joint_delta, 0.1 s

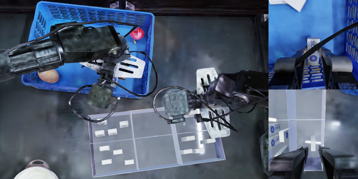R joints -24 -7 37 5 52 -33, 108 -182 92, -1 13 -99, 99 12 0, 17. L joints 26 33 -11 -1 67 129, 216 21 54, 0 -1 -100, -24 -97 1, 19. Camera 1 0 729, 24 -4 -97, -1 -100 4

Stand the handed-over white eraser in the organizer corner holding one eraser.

R446469437537592562501 L537468452419550368481
